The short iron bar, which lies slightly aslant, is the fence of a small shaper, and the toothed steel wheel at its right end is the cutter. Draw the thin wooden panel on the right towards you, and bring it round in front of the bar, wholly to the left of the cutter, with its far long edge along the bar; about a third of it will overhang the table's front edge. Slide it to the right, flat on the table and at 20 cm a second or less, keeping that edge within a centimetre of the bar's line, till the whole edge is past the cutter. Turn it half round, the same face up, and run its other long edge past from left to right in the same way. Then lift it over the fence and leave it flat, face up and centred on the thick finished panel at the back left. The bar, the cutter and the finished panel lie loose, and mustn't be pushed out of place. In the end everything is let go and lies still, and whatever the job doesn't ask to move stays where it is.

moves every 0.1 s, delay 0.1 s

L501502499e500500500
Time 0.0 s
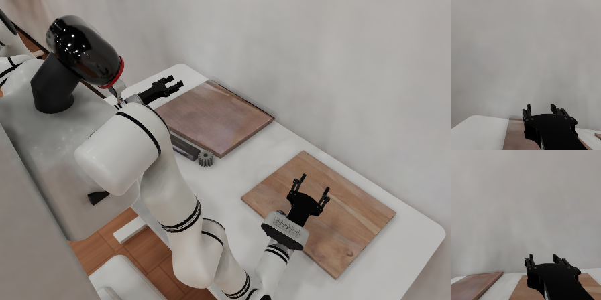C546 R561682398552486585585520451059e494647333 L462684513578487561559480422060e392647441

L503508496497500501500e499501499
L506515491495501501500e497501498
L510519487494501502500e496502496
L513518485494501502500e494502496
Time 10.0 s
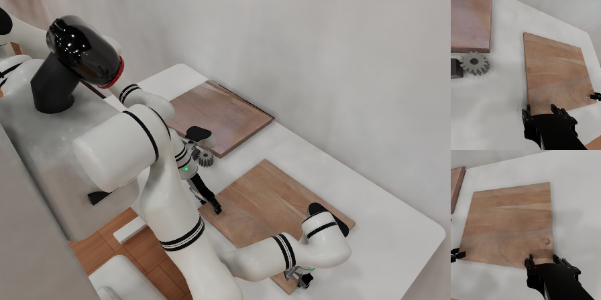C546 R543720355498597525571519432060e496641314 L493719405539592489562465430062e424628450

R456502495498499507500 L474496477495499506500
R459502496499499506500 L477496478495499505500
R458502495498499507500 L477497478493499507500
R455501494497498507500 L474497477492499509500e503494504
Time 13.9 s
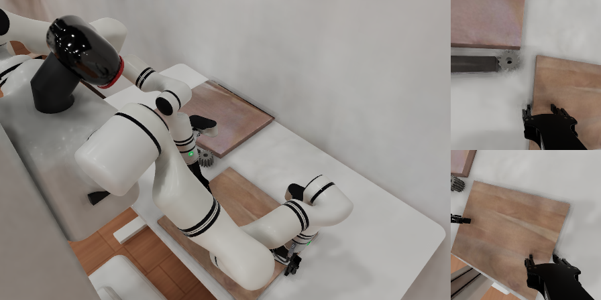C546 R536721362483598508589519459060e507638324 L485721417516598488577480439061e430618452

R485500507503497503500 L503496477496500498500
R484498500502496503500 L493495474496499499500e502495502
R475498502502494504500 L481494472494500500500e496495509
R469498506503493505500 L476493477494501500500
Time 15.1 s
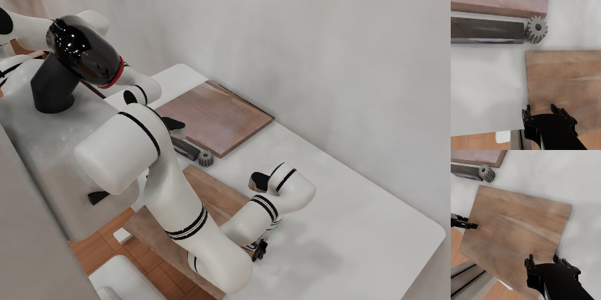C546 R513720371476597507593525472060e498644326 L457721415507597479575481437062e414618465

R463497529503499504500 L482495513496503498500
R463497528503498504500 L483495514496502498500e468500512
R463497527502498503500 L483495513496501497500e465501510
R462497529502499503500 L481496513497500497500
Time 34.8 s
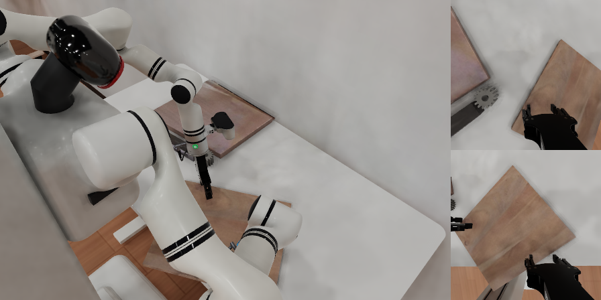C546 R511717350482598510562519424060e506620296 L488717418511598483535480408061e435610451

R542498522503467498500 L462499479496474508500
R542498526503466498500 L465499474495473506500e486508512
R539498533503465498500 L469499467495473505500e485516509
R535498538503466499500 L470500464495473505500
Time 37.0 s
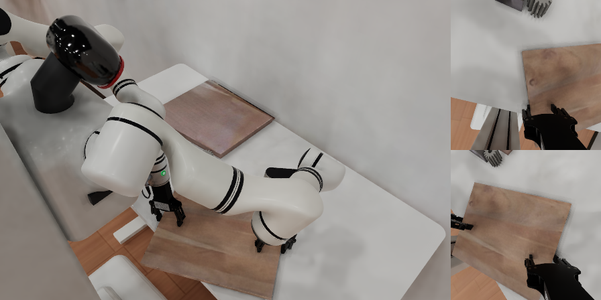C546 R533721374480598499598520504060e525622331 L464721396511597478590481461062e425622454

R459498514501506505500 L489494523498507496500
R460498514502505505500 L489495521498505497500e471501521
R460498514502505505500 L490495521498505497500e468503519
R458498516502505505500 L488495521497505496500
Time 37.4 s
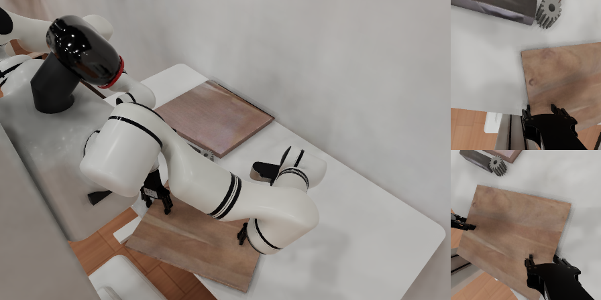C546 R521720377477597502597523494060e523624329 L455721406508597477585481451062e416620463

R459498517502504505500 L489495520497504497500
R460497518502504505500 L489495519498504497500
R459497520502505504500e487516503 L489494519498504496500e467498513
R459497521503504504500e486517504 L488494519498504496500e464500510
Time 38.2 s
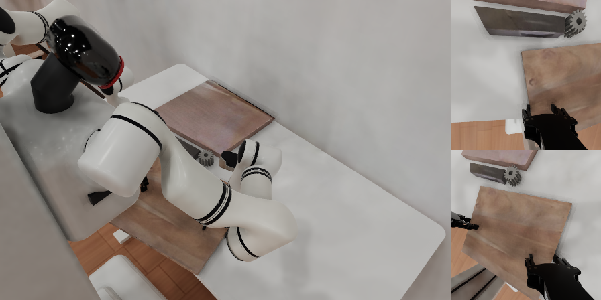C546 R496720387473596506594527479060e515633331 L435720427505597476576481438062e393615474

R458495526503502503500 L486496518498502497500e465497502
R458494529504502503500 L484497518498501498500
R459494529504501503500 L484497518498500497500
R459494529503501502500 L486496520499499496500
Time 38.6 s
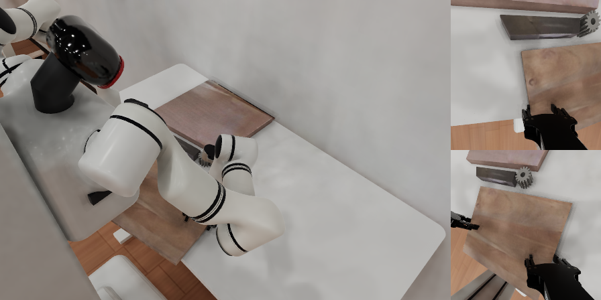C546 R483720394473596507592528474060e511637336 L425720437503597475573481434062e381612475

R458494530503501502500e480513522 L484497520499499497500
R458494530504499503500e481511523 L483497520
R459494530504500503500 L482497519499499498500e474493495
R460494531503500503500 L483498518e474494494
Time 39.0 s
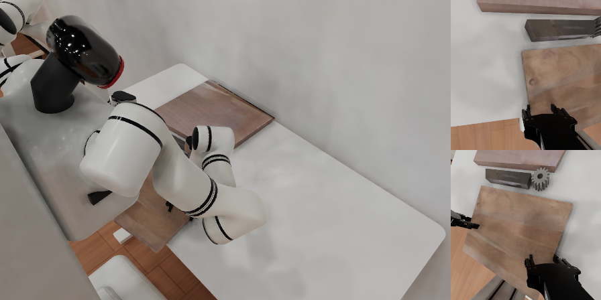C546 R470720403474596508592528471060e504642345 L413720448504597476571480432062e370606475

R471494523503499503500 L492498508498498498500
R470493523504499503500 L491498508498498498500
R467495526503500502500e496496526 L488497513499499497500
R458493531503499503500e494493533 L480498518500497498500
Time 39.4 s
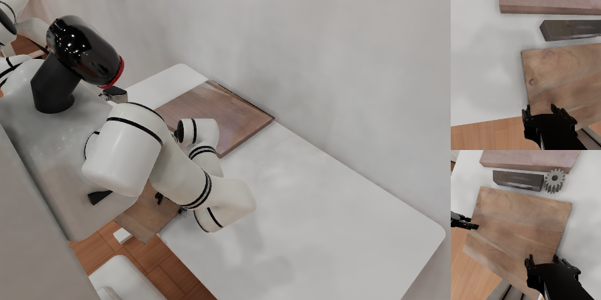C546 R462720408474596508591528470060e500643351 L406720453503597475570480432062e364605473

R471492524504498503500 L490498510499497498500
R472493523504498503500 L492498510499498498500
R471495524503499503500 L492498511
R468493527504499503500e495490527 L488499513
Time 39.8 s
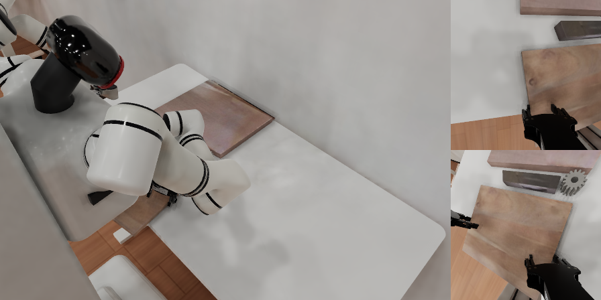C546 R454721415473596507592528472060e499641360 L398720460504597475570480432062e358602472

R476493520503500503500e504487521 L495498505
R480492518503499503500 L499498503
R482494519503500503500 L501498504
R479493519503500503500 L500498505498498499500
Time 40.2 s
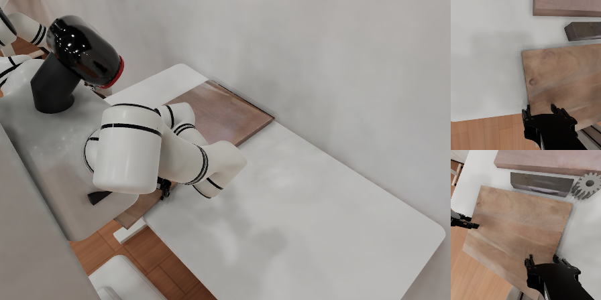C546 R449720420474596508592527471060e498637368 L392720465504597476571480432062e356601471

R480493517503499503500e502488517 L501498503
R483494514503499503500e506486516 L504499501
R487493515504500503500 L506499500
R487494515503500503500 L506498499
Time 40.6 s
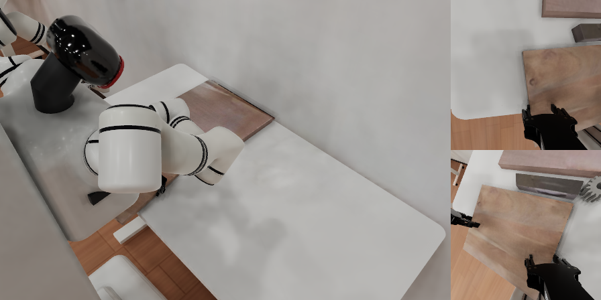C546 R446720423473596508592528472060e497634373 L389720468503597475572481433062e355601470

R485494514502500503500e499490513 L505498499
R484493513503500503500e501488514 L504499500
R486493512503499503500 L507499498
R489494510503500503500 L509498495
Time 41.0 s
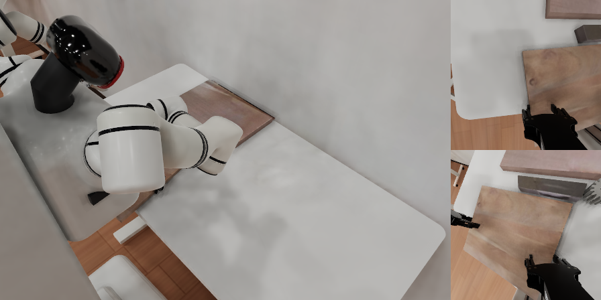C546 R444720425473596508592528472060e498631377 L388720470503597475572481433062e355601470

R489495508503500503500 L510498494
R489494507503500503500 L509498494
R489494507503500503500 L509498494
R489494507503500503500 L510498494
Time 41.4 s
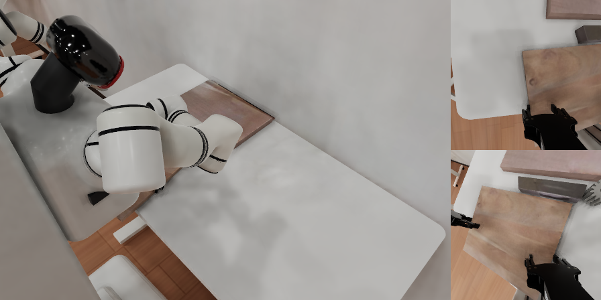C546 R444720425474596508592528472060e498630377 L388720470503597475572481433062e355601470

R489495507502500503500 L510498494
R489495507502500503500 L510498494
R489495508503500503500 L510498494
R488494507503500503500 L509498495
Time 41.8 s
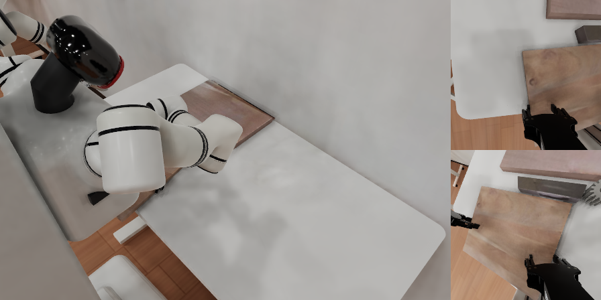C546 R445720425474596508592527472060e498630377 L388720470503597475572481433062e355601470

R488494507503500503500 L509498495
R488494507502500504500 L509498494
R488494507502500504500 L510498494
R489494508503500503500 L510498495
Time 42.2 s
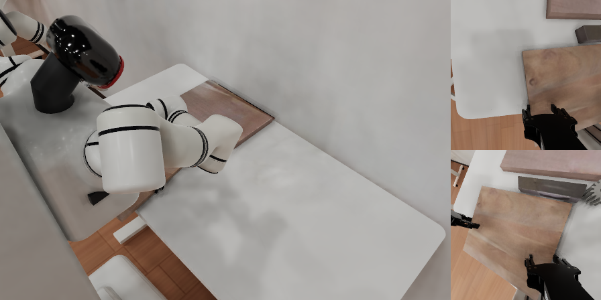C546 R444720425473596508592528472060e498630377 L388720470503597475572481433062e355601470

R489494508503500503500 L510499495
R488494508503500503500 L510499495
R488494507502500503500 L510498495
R488494507502500503500 L510498495
R488494507503500503500 L510498495
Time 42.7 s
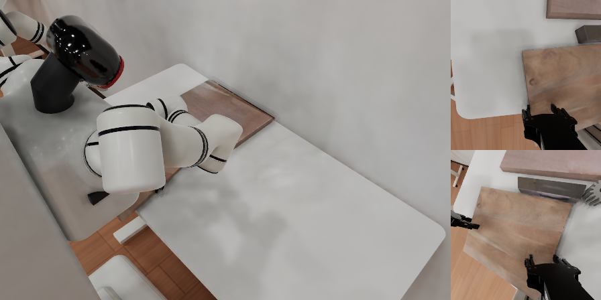C546 R445720425474596508592527472060e498630377 L388720470503597475572481433062e355601470

R488494507503500504500 L510498495
R488495507503499504500 L510498495
R488494507502500503500 L510498495
R488494508502500503500 L510498495
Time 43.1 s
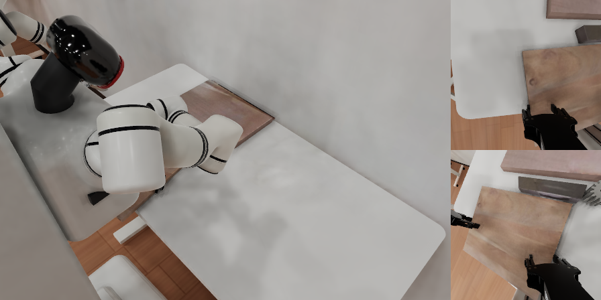C546 R445720425474596508592528472060e498630377 L388720470503597475572481433062e355601470

R488494507502500503500 L510498495
R488494507503500504500 L510498495
R488494507503500504500 L510498495
R488494507503500503500 L510498495
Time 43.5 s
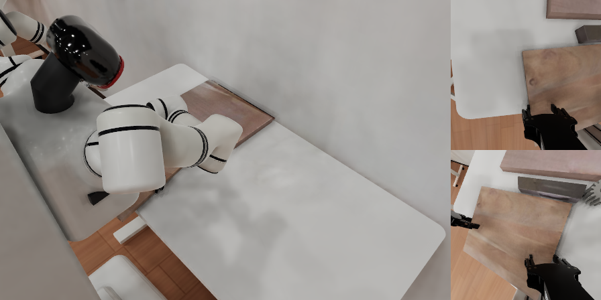C546 R445720425473596508592528472060e498630377 L388720470503597475572481433062e355601470

R489494508503500503500 L510498495
R488494507502499503500 L510498495
R488494507502499503500 L510498495
R488494507503500503500 L510498495
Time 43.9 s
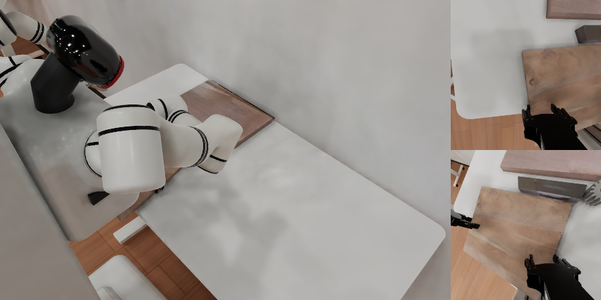C546 R445720425474596508592528472060e498630377 L388720470503597475572481433062e355601470

R488494507503500503500 L510498495
R490495508502500504500 L513499496
R493495509502500504500 L516499498
R498495506503500503500 L521499494
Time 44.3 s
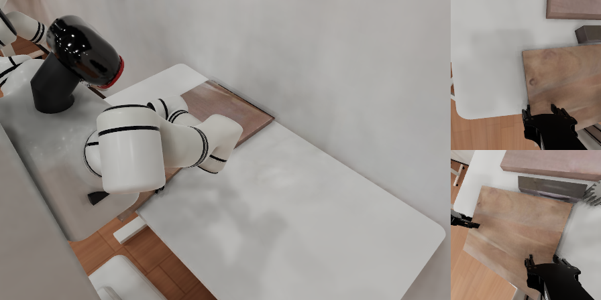C546 R445720425473596508592528472060e498630377 L388720470503597475572481433062e356602470

R502495501503500503500e514492498 L524500488499499497500
R509496494503500503500e521492492 L530500480499500497500
R515495491502500502500 L536499475498501497500
R519496489502501502500 L540498473498502496500
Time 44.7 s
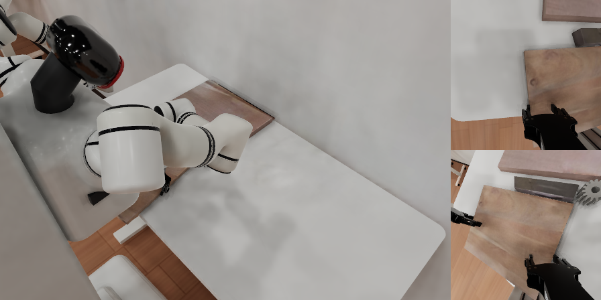C546 R450720422473596508592528473060e504628374 L394721468502597476573482435062e358602472

R517496488502501503500 L539498474499501496500
R517496488502501503500 L539498474499501496500
R518496488503501503500 L540497474498501496500
R518496488503500503500 L540497474498501496500
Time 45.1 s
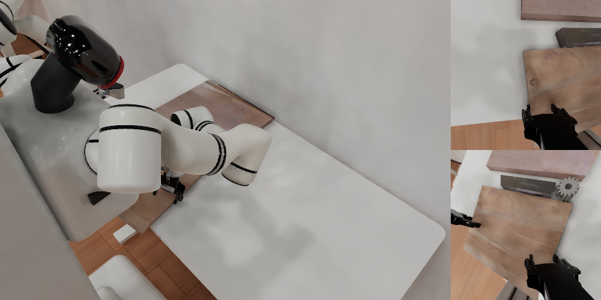C546 R461720414473596508592528473060e513627366 L404721460503597476573482435063e364604474

R518496488502501503500 L540497473498501496500
R518496488502501502500 L539497472498502496500
R517496488502501502500 L539496472498502496500
R517496488502501503500 L538496471498502496500
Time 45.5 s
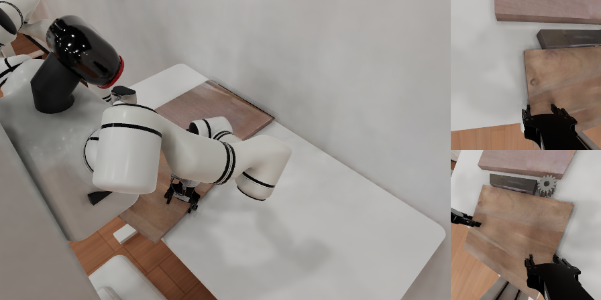C546 R472720406473596508592528473060e519625356 L416721452503597476573481435063e372607475

R517496489503501503500e509498472 L538496471498501496500
R518496489503501502500e507499472 L539496470498501497500
R518497488502501502500 L539496470498502497500
R518497487502501502500 L539496470498502496500e523516495
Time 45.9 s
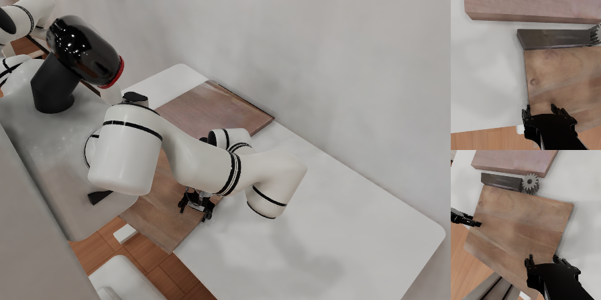C546 R482720399473596508592528474060e523623346 L426721444503597476573482435063e381611475

R518497488502501502500 L539496471497501496500e522516494
R519497488502501502500 L539496470497501496500
R519497489502502502500 L539495470498500496500
R519497490502502502500 L539495470498501496500
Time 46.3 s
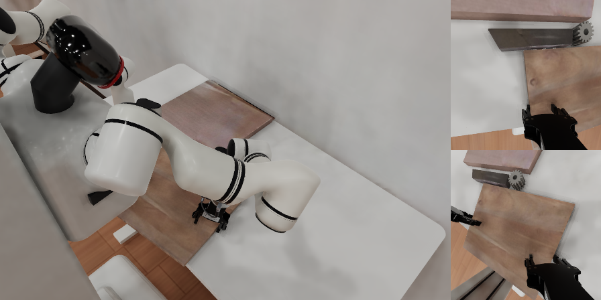C546 R493720390473596508593528474060e526620337 L437721436503597476573482434063e390616473

R519497490502502502500e500497479 L538495471497501496500
R520497489502502502500e499498479 L539495470497500496500
R518497487502502503500 L538495470497500496500
R517498487502502503500 L538495470497501496500
